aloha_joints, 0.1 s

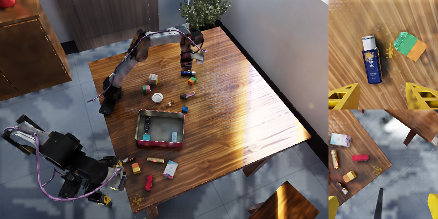R joints -14 77 98 -84 -6 -11, 273 -277 311, 46 0 -89, -1 -100 -1, 93. L joints 38 135 125 -72 5 30, 398 520 95, 17 2 -98, 13 -99 0, 47. Camera 495 -430 1084, -14 53 -84, 97 24 -1
[0.663, 2.355, 2.190, -1.256, 0.088, 0.524, 0.50, -0.238, 1.350, 1.707, -1.465, -0.111, -0.196, 1.00]

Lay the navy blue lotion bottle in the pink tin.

[0.688, 2.466, 2.320, -1.293, 0.065, 0.427, 0.51, -0.238, 1.350, 1.707, -1.465, -0.111, -0.196, 1.00]
